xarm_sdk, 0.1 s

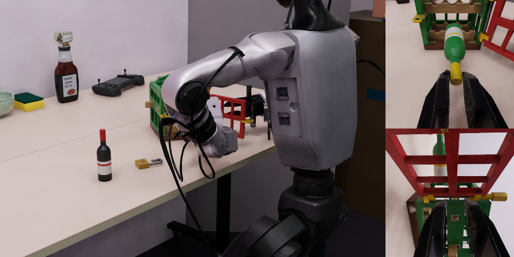R 239 -33 77, 35 94 -2, 0 2 100, 19. L 202 114 53, 84 -48 -26, -50 -86 -1, 12. Camera -585 954 466, 66 -68 -32, -72 -69 0
right.set_servo_cartesian([238.9, -33.4, 77.2, 91.2, 0.5, 159.4])
right.set_gripper_position(200)
left.set_servo_cartesian([201.9, 113.8, 52.9, -178.0, -75.0, -32.1])
left.set_gripper_position(126)

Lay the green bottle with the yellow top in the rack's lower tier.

right.set_servo_cartesian([239.0, -33.3, 77.1, 91.2, 0.5, 159.4])
right.set_gripper_position(193)
left.set_servo_cartesian([208.7, 108.8, 52.8, -180.0, -75.2, -29.3])
left.set_gripper_position(0)
